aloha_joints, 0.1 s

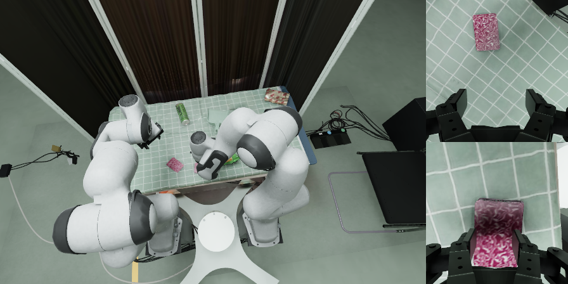R joints 10 11 30 -155 -20 164 112, 286 32 43, 0 0 -100, -99 13 0, 40. L joints 7 -30 -4 -158 -3 128 97, 356 266 234, -1 0 -100, -69 73 0, 64. Camera -164 -11 1188, 46 -2 -89, -8 -100 -2
[0.115, -0.519, -0.071, -2.752, -0.049, 2.228, 1.685, 0.75, 0.172, 0.191, 0.526, -2.704, -0.350, 2.856, 1.946, 0.46]

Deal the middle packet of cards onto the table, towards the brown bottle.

[0.115, -0.519, -0.071, -2.752, -0.049, 2.228, 1.685, 0.75, 0.207, 0.223, 0.490, -2.692, -0.402, 2.870, 1.996, 0.47]
